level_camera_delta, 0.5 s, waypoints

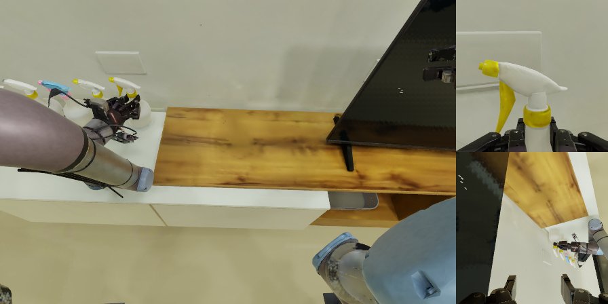R 378 280 367, -74 49 47, -53 0 -85, 55. L -322 628 608, 28 21 94, 96 2 -29, 30. Camera 1187, 2 85 53, 100 -2 0

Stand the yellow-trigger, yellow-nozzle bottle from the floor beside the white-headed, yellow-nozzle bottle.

R500500500500500500499 L500500500500500500515
